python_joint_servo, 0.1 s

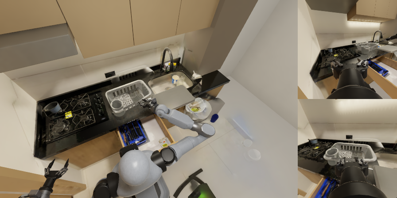R joints -152 -6 135 125 113 -34 27, 543 -246 207, 85 26 -45, 28 -96 -3, 46. L joints 125 -55 -124 -122 -65 34 55, 298 439 235, 89 -38 -26, -40 -92 -3, 90. Camera -142 -11 1185, 55 -26 -80, -42 -91 0
right.servo_j([-2.652, -0.096, 2.355, 2.187, 1.981, -0.602, 0.480])
right.gripper.move(0.046)
left.servo_j([2.183, -0.963, -2.159, -2.135, -1.136, 0.596, 0.954])
left.gripper.move(0.090)

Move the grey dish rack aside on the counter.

right.servo_j([-2.642, -0.181, 2.358, 2.157, 2.031, -0.610, 0.569])
